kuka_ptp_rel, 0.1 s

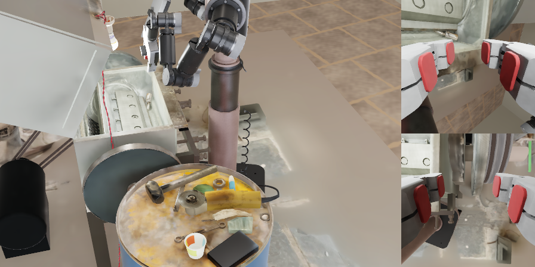R joints -64 97 -142 134 6 -135 -144, 427 -254 171, 38 15 -92, 35 -94 -1, 90. L joints -115 -103 152 -119 -19 104 -100, 367 -5 180, 19 -55 -81, 28 -76 58, 53. Torso joints 206. Base. Head 24 60. Camera -94 2061 1378, 8 -79 -61, -99 -10 0

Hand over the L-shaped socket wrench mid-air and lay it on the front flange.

R: GRIP(89.9)
L: GRIP(52.5)
SET_base({forward 3.5, left -3.2, turn_left 0.00})
